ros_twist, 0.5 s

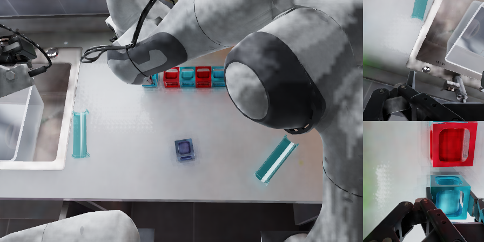R 496 163 39, -1 0 -100, -100 2 1, 45. L 349 402 314, 27 11 -96, -39 92 0, 88. Camera -2 2 912, 37 7 -92, 2 -100 -7

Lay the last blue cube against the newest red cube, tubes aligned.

right_twist: {linear: {x: 0.000, y: -0.005, z: -0.001}, angular: {x: 0.00, y: 0.00, z: 0.00}}
right_gripper: {position: 0.004}
left_twist: {linear: {x: 0.000, y: 0.000, z: 0.000}, angular: {x: 0.00, y: 0.00, z: 0.00}}
left_gripper: {position: 0.088}
